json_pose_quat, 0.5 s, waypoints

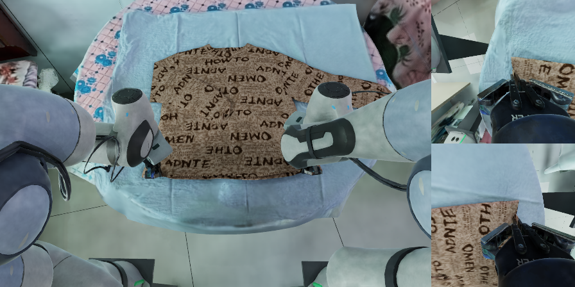R 343 -244 39, -17 -2 -99, -98 -14 17, 9. L 329 220 40, -17 -1 -98, 98 -2 -17, 9. Camera -5 -4 933, 44 4 -90, 2 -100 -4
{"right": {"position": [0.343, -0.244, 0.039], "rotation": [0.063, 0.752, -0.653, -0.056], "gripper": 0.009}, "left": {"position": [0.329, 0.220, 0.040], "rotation": [0.059, -0.710, -0.699, 0.065], "gripper": 0.009}}

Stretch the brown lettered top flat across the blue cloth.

{"right": {"position": [0.342, -0.244, 0.039], "rotation": [0.067, 0.754, -0.651, -0.060], "gripper": 0.042}, "left": {"position": [0.329, 0.219, 0.041], "rotation": [0.061, -0.708, -0.701, 0.065], "gripper": 0.042}}
